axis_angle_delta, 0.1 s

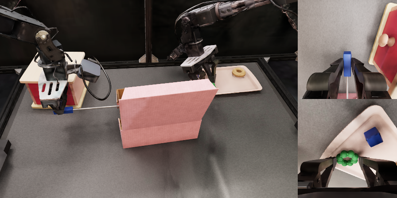R 279 -187 20, -31 -32 -89, 70 -72 1, 45. L 154 252 70, 0 0 -100, 100 8 0, 14. Camera -314 55 530, 73 -6 -69, -8 -100 0

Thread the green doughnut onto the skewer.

right position: 0.0 0.0 0.3; rotation: 0.79 -0.61 0.00 0.2; gripper: 0.0
left gripper: 0.0
